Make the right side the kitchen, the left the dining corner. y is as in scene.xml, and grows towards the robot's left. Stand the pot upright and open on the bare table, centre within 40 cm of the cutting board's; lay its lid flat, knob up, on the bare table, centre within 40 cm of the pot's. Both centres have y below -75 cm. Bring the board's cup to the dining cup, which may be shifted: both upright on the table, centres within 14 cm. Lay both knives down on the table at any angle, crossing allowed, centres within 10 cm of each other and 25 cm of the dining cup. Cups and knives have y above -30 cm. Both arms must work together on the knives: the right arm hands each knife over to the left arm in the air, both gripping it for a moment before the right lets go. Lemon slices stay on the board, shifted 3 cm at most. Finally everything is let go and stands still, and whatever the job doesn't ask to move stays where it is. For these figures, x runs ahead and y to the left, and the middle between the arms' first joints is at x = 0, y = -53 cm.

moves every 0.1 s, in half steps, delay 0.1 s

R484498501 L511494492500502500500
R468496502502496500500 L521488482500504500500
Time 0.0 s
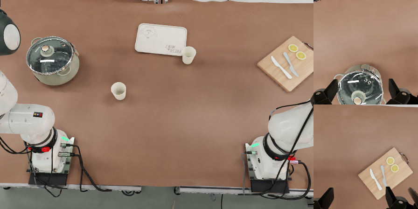C566 R658677473504600508600496503090e641633352 L387700484496600503597505475089e378633362

R446510504504490501500 L539496468502512500500
R430526505506484501500 L551504454504520499500
R423540504508476501500 L556516441506530497500
R422550496511468502500 L555526433508538497500
R425550489511464504500 L552532429509544494500
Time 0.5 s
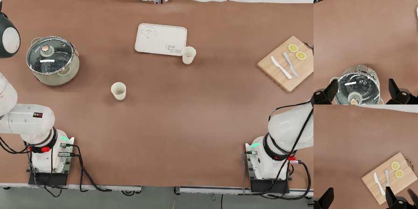C566 R647682477503599511599496514090e639632351 L396702480497600505593505464089e379631358

R426550483513464504500 L552536427509544492500
R425548481513464506500 L552538427509546492500
R423550482514462508500 L552540427509546492500
R423550480512462510500 L552540429508546490500
R425552481512462510500 L552540431508546490500
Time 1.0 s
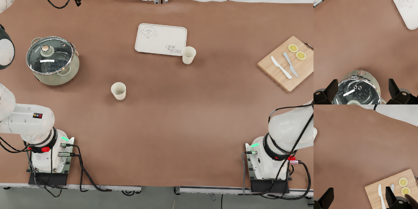C566 R634693478498598517593496536090e638631347 L407710471502600509579504439089e379628348

R425552481512464510500 L550540432508546490500
R425550481512464510500 L548538432508544490500
R425550481512464510500 L548538430508544490500
R425548479512462510500 L546538430508544488500
R427548479512462510500 L546536429508546488500
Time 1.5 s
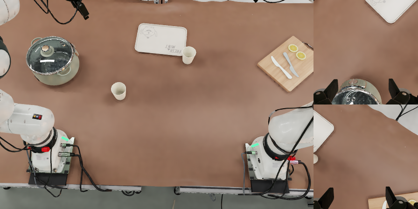C566 R621705478488597521582497557090e637630344 L417718461510599510559502419089e380626340

R427548477512462510500 L544536429508546488500
R426546475512464512500 L541536427506546489500
R426546475510464512500 L541534427506544489500
R428546473510464512500 L540534428506544489500
R430546474510464512500 L538534428506544487500
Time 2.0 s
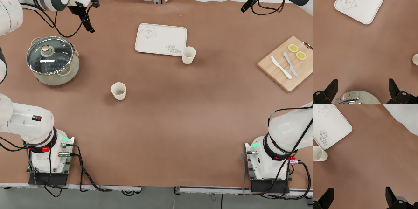C566 R608716475477595521566499575090e635630344 L426727451518598508533501406089e379626335

R431548476508464513500 L535534426506544487500
R429550479508464513500 L531534427504544487500
R429552481508464513500 L531534427504544487500
R428556483508464513500 L531532427504544487500
R428558483506464513500 L529532427504544487500
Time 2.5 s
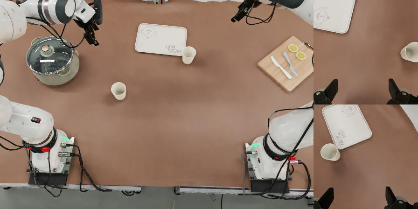C566 R596726471466592518545499589090e634630345 L433736439526597501505500400089e379626333

R428558483506466513500 L529532426504544487500
R430558482506466513500 L527532424501544486500
R430556482506466513500 L525530424501544486500
R429556481505464513500 L523530425501544486500
R429556481505464513500 L523532425499544486500
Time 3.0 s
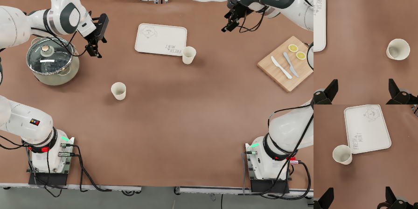C566 R584738466456589510523500597090e632632351 L439744427530595491476499403089e379626332

R429556481503464514500 L525532424499544486500
R429558479503464514500 L525534424498544488500
R429556481501464514500 L525538426496544489500
R429554481501464514500 L525540426494544489500
R428554485499464516500 L526546430494544487500
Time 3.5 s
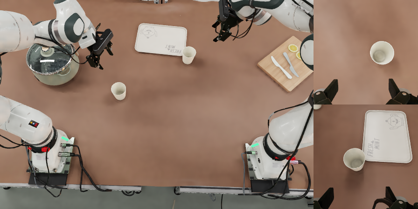C566 R573750460449586500499500600090e630636358 L444751414531593482450500414089e379626333

R431552488499466516500 L526546434492544489500
R446536496498476513500 L520536452494532491500
R453532500498482511500 L517532460495524493500
R457526500498486511500 L516528467495518493500
R459522499498486511500 L514526467495516493500
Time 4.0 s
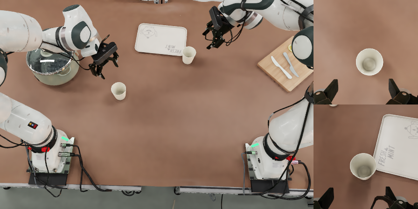C566 R565760457446584490483500599090e629640365 L447758405529592472433499426089e381626337

R461520499500488510500 L513524469497514492500
R470512502499492508500 L510516476497508494500
R474510505499496506500 L509514482499506494500
R477508506499498506500 L508514486499504494500
R477508506499498506500 L508516486499502494500
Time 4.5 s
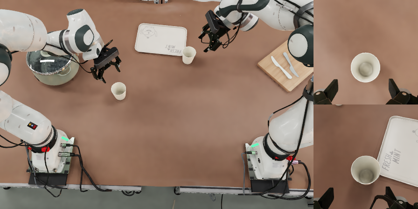C566 R562764456445582487478501598090e628643369 L448762402529590469429498430089e383627340

R477510506499498506500 L506518489
R477512506501498506500 L506520489501502496500
R477512506501498506500 L506518489
R479506508 L506514491
R481502510 L507508493
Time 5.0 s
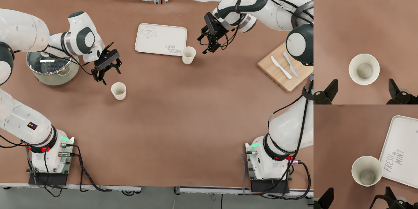C566 R561767455445582485476501597090e628644370 L449765401529590468428498431089e384627341

R484498511 L505504495
R484496513 L505502495
R484496513 L505502495
R484496511 L505502495
R486498511 L503502495
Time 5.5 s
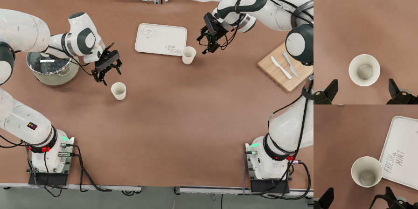C566 R560766455444581485476501597090e627644371 L449765400529590468428499431089e384627342

R491500506 L499502496
R494500503
hold
hold
hold
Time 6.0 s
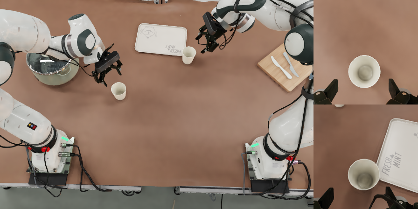C566 R559766456443581486476500597090e627645372 L449766400530590468428500431089e384627342

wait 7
R490514500 L503514495
R478530500 L507534493
R463550499 L512556488
R457562498 L514570485
R464554501 L514566487
R468548502 L516562489
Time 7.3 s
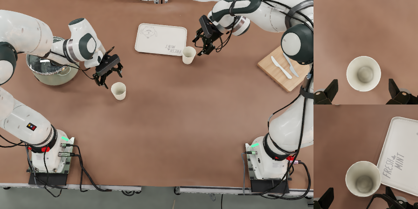C566 R554773455443581486476500597090e625648374 L450771398531590470428501430089e386628344

R474540505 L517556491
R481528506 L515544495
R482524503 L515540495
R482520503 L515536495
R484520501 L515534495
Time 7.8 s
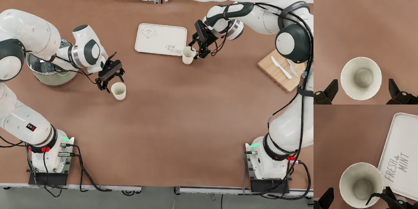C566 R550779455443581486476500597090e623651377 L452777396531590469428501430089e389629348

R486516503 L513530495
R486516503 L513530495
R486516503 L513530495
R486518503 L515532495
R486518503 L513532495
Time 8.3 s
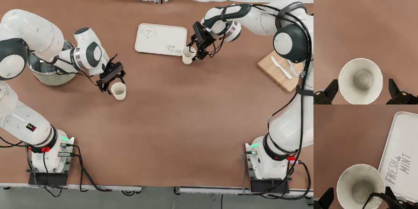C566 R548782454443581486476500597090e622653378 L453780395531590469428501430089e391630350

R490514502 L514528497
R492508503 L512522500
R494504503 L510518500
R495502505 L513514502
R494502503 L513514502
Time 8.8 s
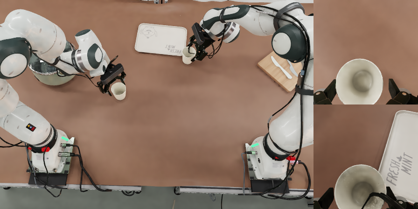C566 R548783454443581486476500597090e622654379 L453782395530590469428501431089e392630351

R496502503 L511514502
R498502502 L509512504
R498502500 L505506505
L503502506
L499498504
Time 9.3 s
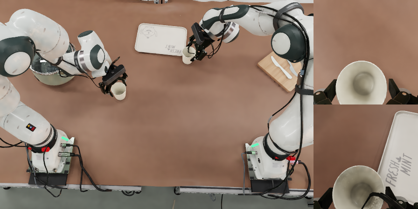C566 R547783455443581486476500597090e622654380 L455784395530590468428500431089e393631353

L496496501
L496496499
L497496496
L497496496
L499496496
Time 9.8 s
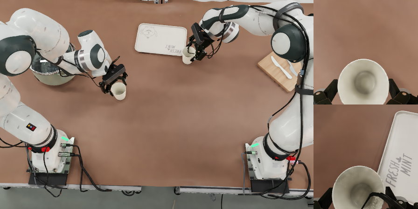C566 R547783455443581486476500597090e622654380 L455784395530590468428500431089e393632354

L497496496
L497496496
L497496496
R502498500500502500460 L497496496500500500460
R502498500500502500460 L497496496500500500460
R502500500500500500460 L497496496500500500460
R504494497498500500460 L497496496500500500460
R503494495498500500460 L497496496498500500460
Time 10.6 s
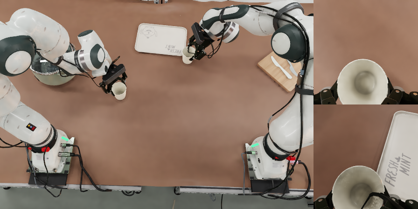C566 R547783455443581487477500597076e622654380 L455784395530590468428500431077e393632354

R503494495498500500460 L497496496498500500460
R503494495 L497496496
R503494495 L498496500
R503494495
R503494493
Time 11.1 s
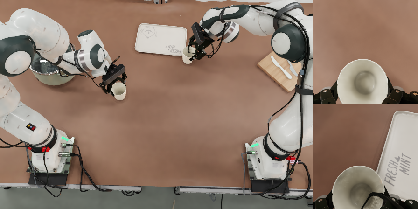C566 R547783455443581487477500597076e622654380 L455784395530590468428500431077e393631354

R501494494
R501494494
R501496496
R501496496
R502496498
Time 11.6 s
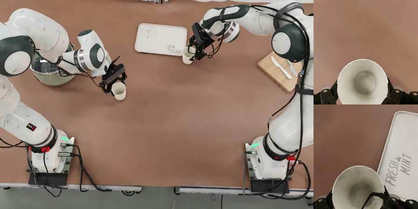C566 R547783455443581486477500597076e622654380 L454783395531590468428500431077e393631353

R502496498
R502496498
hold
hold
hold
R502502498
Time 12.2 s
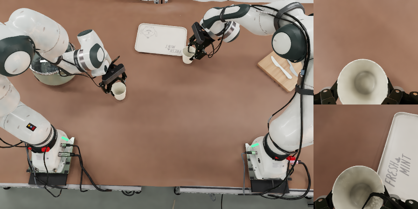C566 R547782455442581486477500597076e622654380 L454783395531590468428500431077e393631354

R502502498
hold
hold
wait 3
R502484500 L500484500
R502468500 L500468500
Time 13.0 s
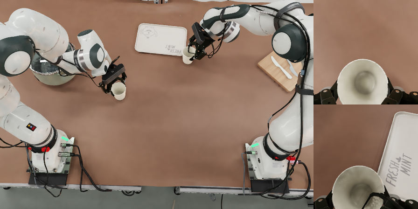C566 R547782455442581486477501597076e622653379 L454783395530590468428499431077e392631352

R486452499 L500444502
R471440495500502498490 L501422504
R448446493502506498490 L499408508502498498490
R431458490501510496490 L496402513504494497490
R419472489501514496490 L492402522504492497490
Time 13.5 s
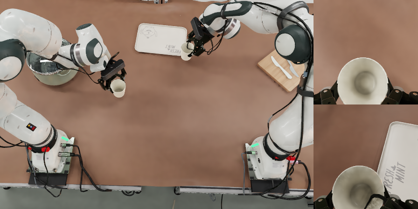C566 R541772454441580487480501598076e621650376 L454772396530590467428498431069e388628346

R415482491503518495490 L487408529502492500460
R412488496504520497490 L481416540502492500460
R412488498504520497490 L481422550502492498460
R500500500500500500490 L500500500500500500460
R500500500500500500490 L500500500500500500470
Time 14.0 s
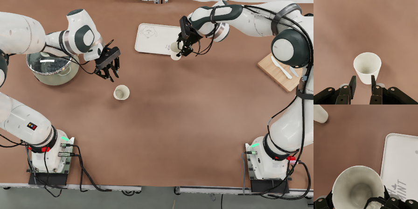C566 R527769451442581493490501599076e617649373 L451757401532590470432499427015e381626336

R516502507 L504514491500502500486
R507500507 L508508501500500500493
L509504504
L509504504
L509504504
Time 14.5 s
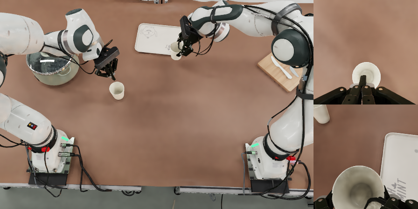C566 R529769452442581493490502600076e617649373 L450758399531590469431498427001e381626336

L509504504
L509504504502500500540
L509504504502500500540
L507504507502500500540
L505504507502500500540
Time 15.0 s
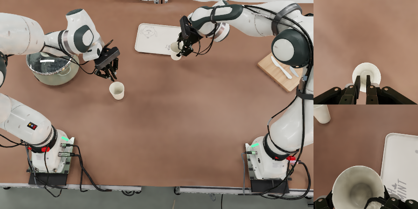C566 R529769452442581492489502599076e617649373 L451758399531590469431499428028e381626336

L505504507500500500540
L503504506500500498540
L503504504500500498535
L503502504500500498522
L505500503500500498509
